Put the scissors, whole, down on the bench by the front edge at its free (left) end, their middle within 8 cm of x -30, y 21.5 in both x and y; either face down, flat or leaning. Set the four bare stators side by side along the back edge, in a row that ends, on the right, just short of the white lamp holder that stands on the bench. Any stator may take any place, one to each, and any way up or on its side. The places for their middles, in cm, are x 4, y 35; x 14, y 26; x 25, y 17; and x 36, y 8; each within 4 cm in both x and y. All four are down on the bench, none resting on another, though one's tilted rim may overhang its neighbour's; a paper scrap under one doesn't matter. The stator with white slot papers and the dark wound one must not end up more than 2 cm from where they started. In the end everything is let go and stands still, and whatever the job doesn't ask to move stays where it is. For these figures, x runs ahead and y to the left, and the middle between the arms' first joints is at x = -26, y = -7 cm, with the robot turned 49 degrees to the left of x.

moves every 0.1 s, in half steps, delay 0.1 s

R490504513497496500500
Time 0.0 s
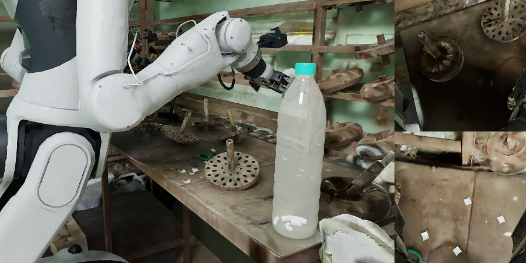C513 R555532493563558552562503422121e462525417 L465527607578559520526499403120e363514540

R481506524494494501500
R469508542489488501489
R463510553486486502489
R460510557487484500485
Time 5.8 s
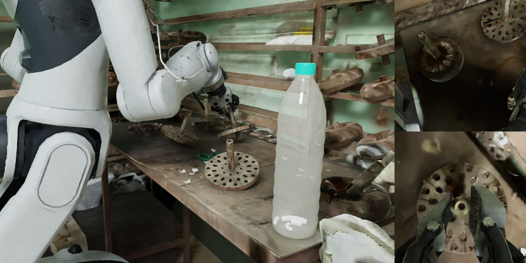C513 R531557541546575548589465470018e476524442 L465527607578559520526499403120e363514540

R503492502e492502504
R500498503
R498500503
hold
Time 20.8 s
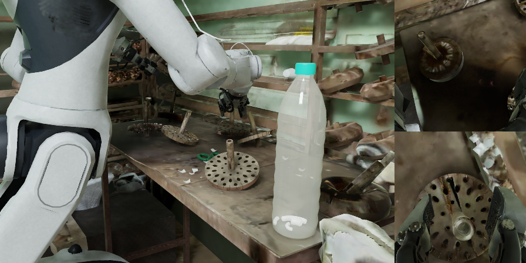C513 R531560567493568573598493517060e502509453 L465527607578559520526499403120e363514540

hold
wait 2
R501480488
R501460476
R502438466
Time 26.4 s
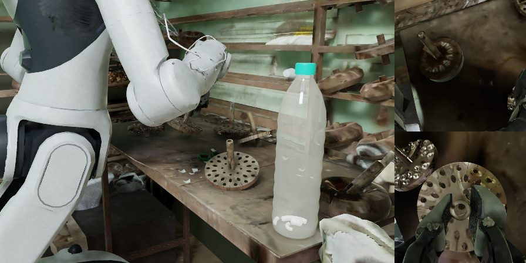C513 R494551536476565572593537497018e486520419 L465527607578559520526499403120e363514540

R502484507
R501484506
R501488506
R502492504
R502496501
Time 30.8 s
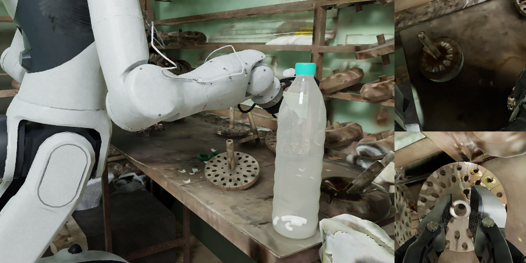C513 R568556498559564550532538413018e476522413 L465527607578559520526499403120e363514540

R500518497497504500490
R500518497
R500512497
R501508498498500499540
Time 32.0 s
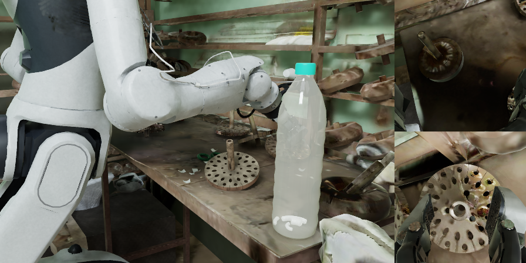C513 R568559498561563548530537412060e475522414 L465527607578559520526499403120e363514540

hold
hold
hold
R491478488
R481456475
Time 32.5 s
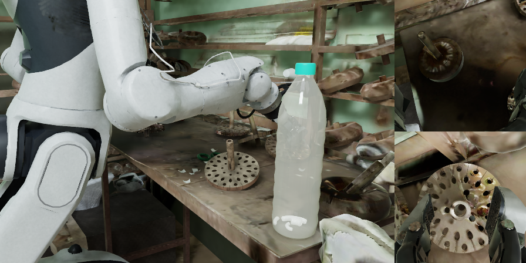C513 R568559497560564548530537412060e475522413 L465527607578559520526499403120e363514540

R474436465
R471432459
R468438460498496499500
R468446460497492498500
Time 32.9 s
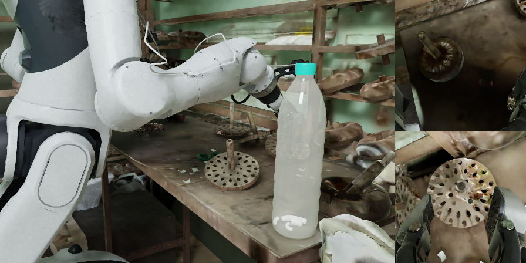C513 R563547490560564548531537412060e472520406 L465527607578559520526499403120e363514540

R467458461495488496500
R467468461495486496500
R465480460494484495500
R465484460492484494500
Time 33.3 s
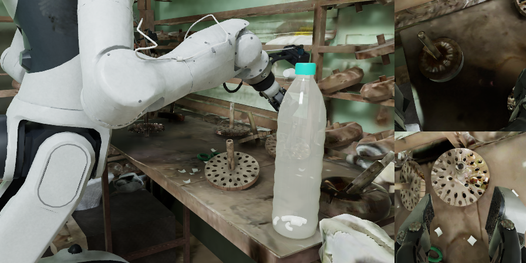C513 R556539483557564551540533414060e469515395 L465527607578559520526499403120e363514540

R459490455492480494500
R453492450493476492500
R451498443493478492500e435462454
R451500443493478492500e431462461
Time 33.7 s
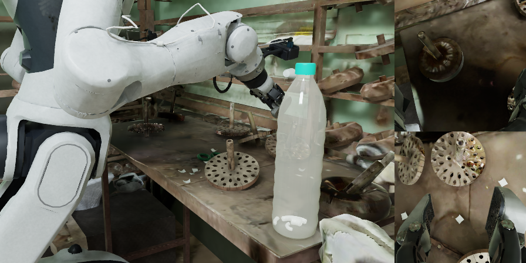C513 R548537474552563557555527421060e461508385 L465527607578559520526499403120e363514540

R452500444493480492500
R452502444493480492500
R449504445496478492500
R451504443496480492500
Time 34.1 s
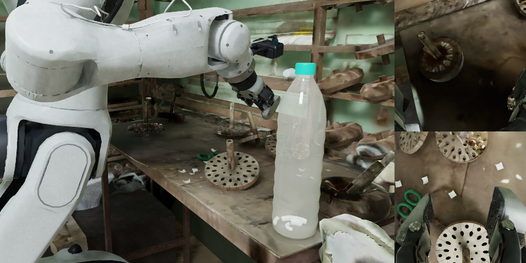C513 R538537463546562563570519431060e448500379 L465527607578559520526499403120e363514540

R452504442496480492500
R452504444497480490500
R453508443497482490500
R452512442496480492500
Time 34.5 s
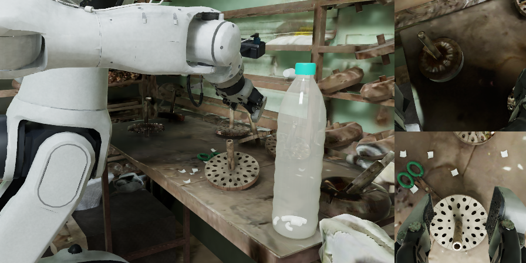C513 R528537453539560570582512444060e435492376 L465527607578559520526499403120e363514540

R473508461498490496500
R479510465500492497500
R471510469501486496500
R474514465499490494500
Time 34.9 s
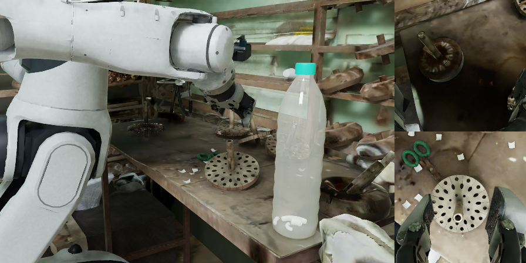C513 R522538445534558574588508453060e428487376 L465527607578559520526499403120e363514540

R486506479e497466485
R488506483501496498500e507458475
R481512482498490499500
R485512480498494499500
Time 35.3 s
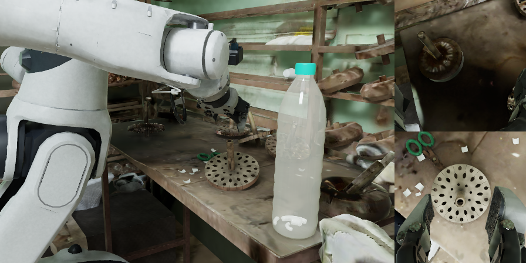C513 R518540441531557576591506458060e426481375 L465527607578559520526499403120e363514540

R490508487501496498500e508470483
R491506488501496498500e516460477
R484510488497494500500
R489508489498496499500
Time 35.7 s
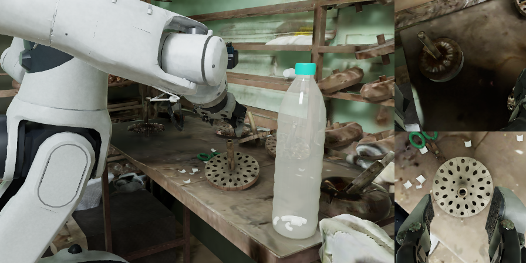C513 R516541438529556577592504462060e427477372 L465527607578559520526499403120e363514540

R491506488501496498500e511474486
R496504492e518466481
R492506497
R496502499
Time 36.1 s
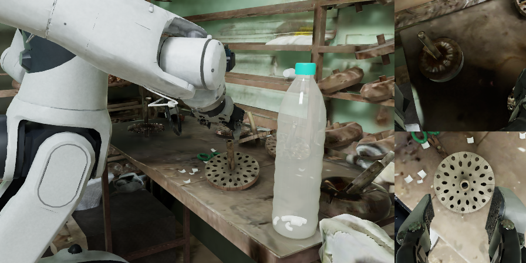C513 R515543436528556578593503464060e429473370 L465527607578559520526499403120e363514540

hold
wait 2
R506516512
R511534524
R514548534
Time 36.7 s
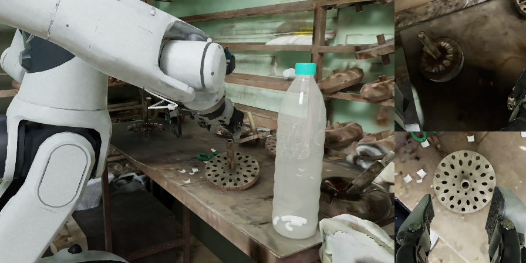C513 R516545438528556578593503464060e431474370 L465527607578559520526499403120e363514540

R516552538e553522488
R517552539e556520488
R511552537
R511538529
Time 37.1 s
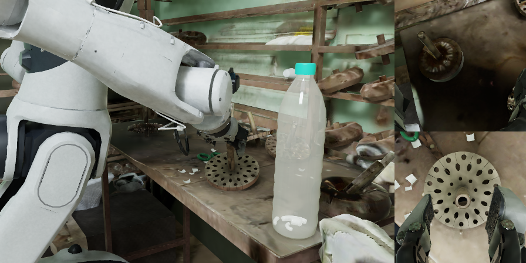C513 R519555445528556578593503463060e439479369 L465527607578559520526499403120e363514540

R511526521
R507514511500500500460
R502504504498500499460
R500500500498500499460
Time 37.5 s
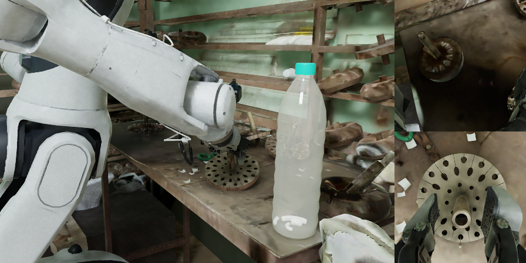C513 R520560448528556578593503464039e443483369 L465527607578559520526499403120e363514540

R500500500500500500471
R500500500500500500484
R500500500500500500484
R500500500500500500484
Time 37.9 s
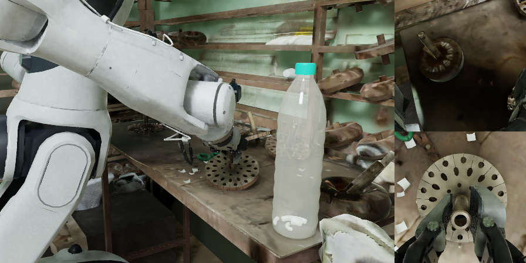C513 R520560448528556578593503464017e443482369 L465527607578559520526499403120e363514540

R506476502
R512452504
R520434510
R523428516505498497490
R516454512
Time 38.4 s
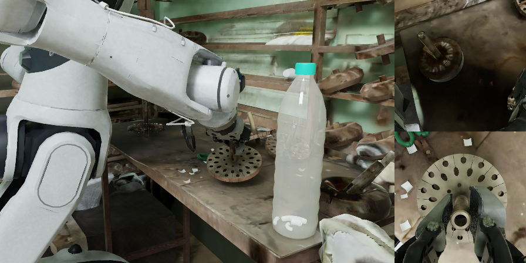C513 R522553448528558576593504463017e443480368 L465527607578559520526499403120e363514540

R510476510
R503488510
R503488510
R503488510
R504488508
R504488508
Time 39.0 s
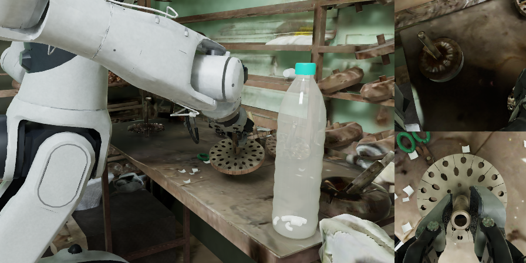C513 R523550448528558577593504464017e444479368 L465527607578559520526499403120e363514540

R503492505
R503496502
hold
hold
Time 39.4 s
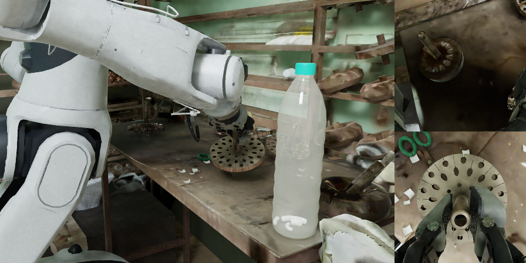C513 R523549449528557578593503464017e444480368 L465527607578559520526499403120e363514540

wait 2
R518500504500508500490
R535500510500514500490
R551498520500518500490
R560498524500520500490
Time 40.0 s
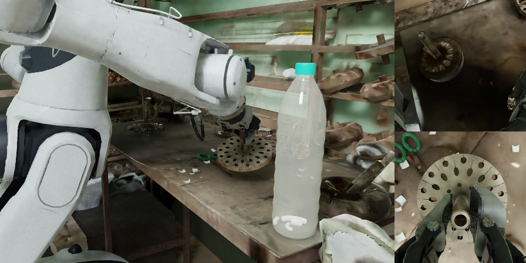C513 R529549450534557575590503457017e446481368 L465527607578559520526499403120e363514540

R567498525501522498490
R567500525501522498490
R565500524500522500490
R566498526500522500490
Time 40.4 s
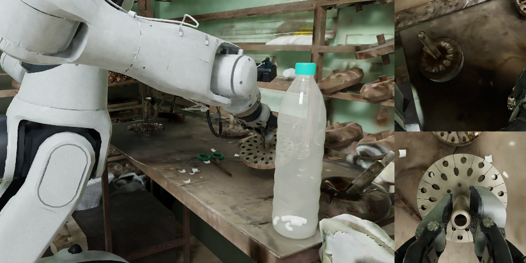C513 R542549455546557568581503442017e453488370 L465527607578559520526499403120e363514540

R569496526500522500490e539546525
R569496526501522498490e539548531
R571496526501524498490
R569496526500524497490
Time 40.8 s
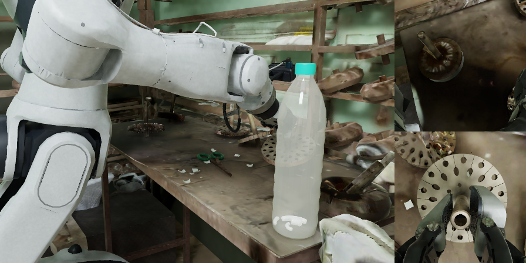C513 R556550459557557559570504428017e461496375 L465527607578559520526499403120e363514540

R570494527500522497490
R570494527501522498490
R571494526501524498490
R571494526500524497490
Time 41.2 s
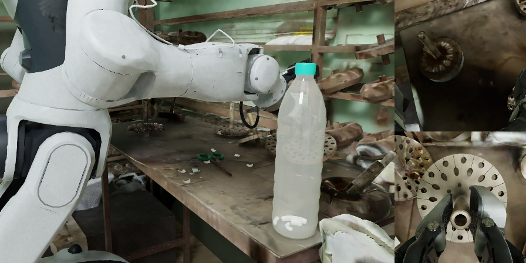C513 R569550464567557547556504417017e470504383 L465527607578559520526499403120e363514540

R544492519500512497490
R535504517500514497490
R535520510498520499490
R533522513500518500490
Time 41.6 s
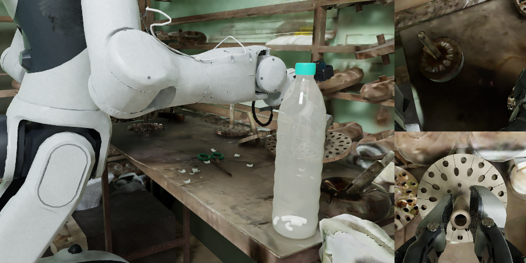C513 R579551467573557538544503410017e476510391 L465527607578559520526499403120e363514540

R520518510501512498490
R508520506498508499490
R502520501
R502514501498502499490
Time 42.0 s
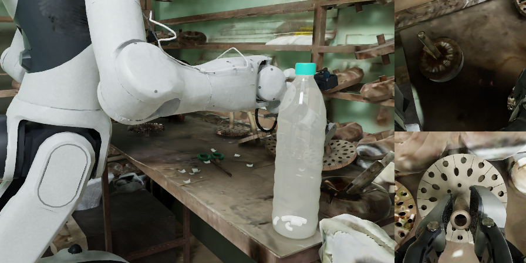C513 R582556468576557531536504407017e477514397 L465527607578559520526499403120e363514540

R504510501500504497490
R503510502
R502510501500504497490
R503508500
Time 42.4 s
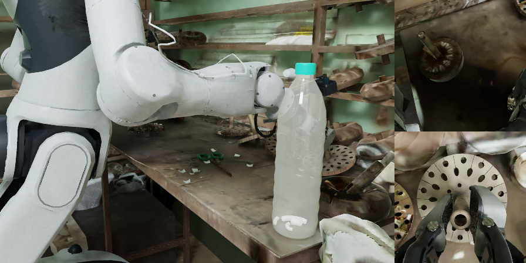C513 R582559468577557530533504406017e477515398 L465527607578559520526499403120e363514540

R502506501
R502502501498500499540
R500502503497500500540
R496506502496500502537
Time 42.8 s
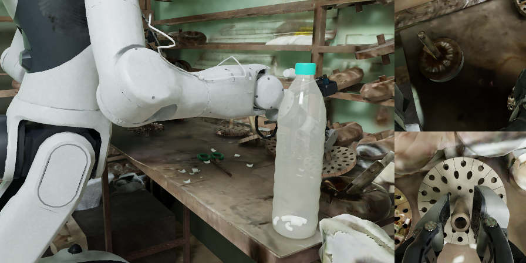C513 R583559468578555529532504405033e476515399 L465527607578559520526499403120e363514540

R492514501498500503517
R490516500498498503505
R491514498
R497508498
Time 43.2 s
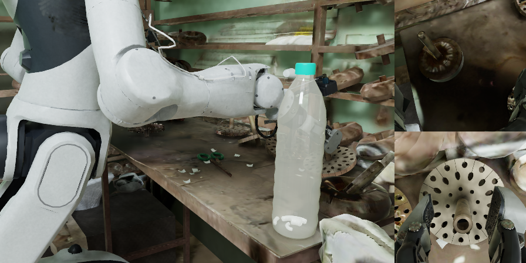C513 R583559469578556529532504405060e477515399 L465527607578559520526499403120e363514540

R498504499
hold
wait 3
R487482494
R475466490
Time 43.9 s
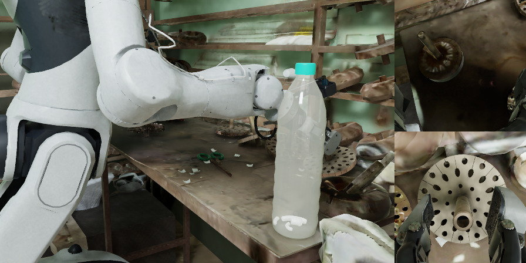C513 R582560468577556528532503405060e476515398 L465527607578559520526499403120e363514540

R466450488
R460448486
R453450488499494502500
R449456490499490504500
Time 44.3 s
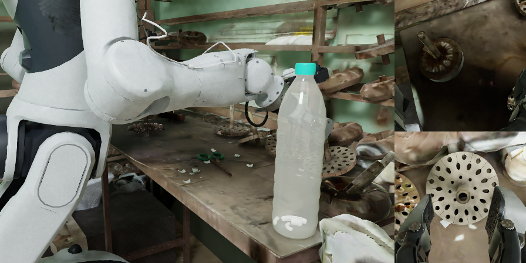C513 R575550466577557529533503406060e473512392 L465527607578559520526499403120e363514540

R445472495497480508500
R440488501494470511500
R445504502492468514500
R451512504492468514500
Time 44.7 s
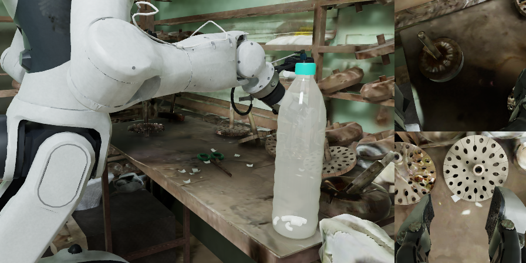C513 R563546465567563539548503412060e470505383 L465527607578559520526499403120e363514540

R457516507490468513495
R459518506490468513495
R461520507490468510494
R462522506488468509500
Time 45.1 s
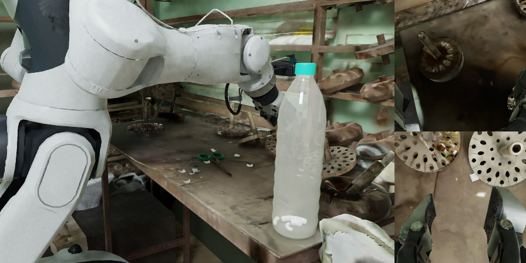C513 R554549467550571549568503426056e473499378 L465527607578559520526499403120e363514540

R458524508487468510500
R458522508487468510500e521486496
R460520509488468509500e523490500
R461518510487468507500
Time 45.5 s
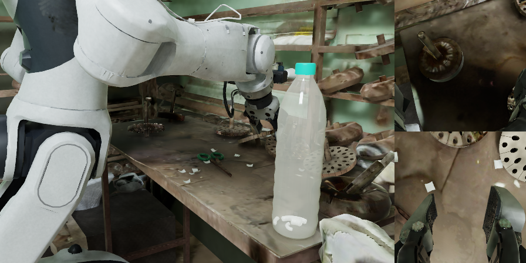C513 R545554468533579552583502445054e477494377 L465527607578559520526499403120e363514540

R461520510487468507495
R460518512487468507495
R461520510486468504495
R462518513485466503500
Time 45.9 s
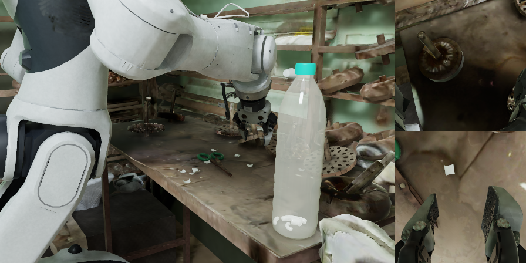C513 R537558469516585549594502466049e483493378 L465527607578559520526499403120e363514540

R461520510485466503500
R462516513486468502500
R462518513487468500500
R460518515487466500500
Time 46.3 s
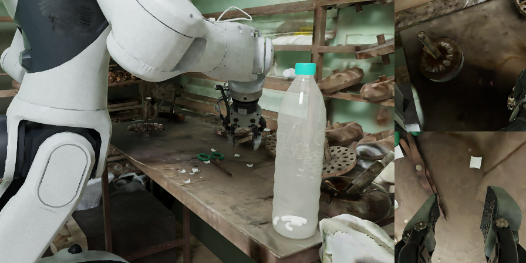C513 R529562470503591541599501489047e487494381 L465527607578559520526499403120e363514540

R477510510492482501500
R481508511493484499494
R477510510491480498494
R473510512493480499500
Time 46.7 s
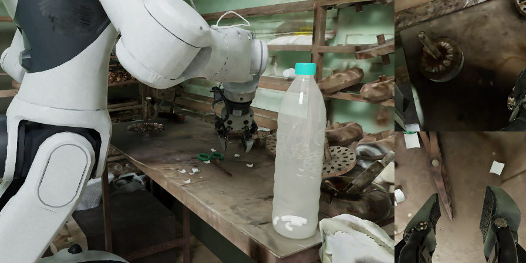C513 R524564472497594534600501506044e489496384 L465527607578559520526499403120e363514540

R485504509497488500500
R488504509498490499500
R488506506496490499500
R484506508496490499500e515496507
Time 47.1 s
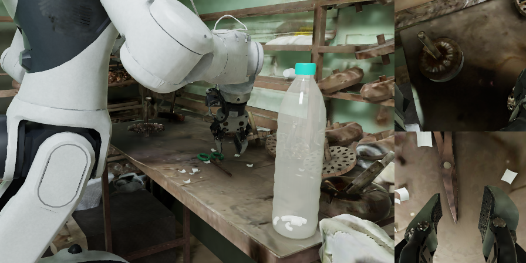C513 R521566472495595530599501515042e490498386 L465527607578559520526499403120e363514540

R487504507498490499500e516492505
R489504504496488499500
R488504506496488499500
R491502508498492499500
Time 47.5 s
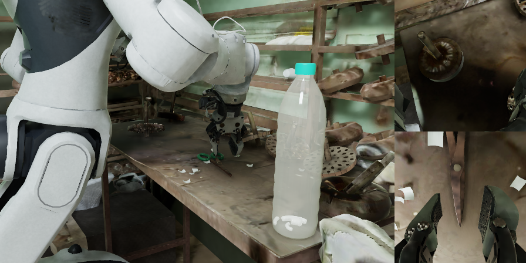C513 R519567473493596526597501522042e493498387 L465527607578559520526499403120e363514540

R495500503e510492500
R498498503e508490499
hold
R498498503
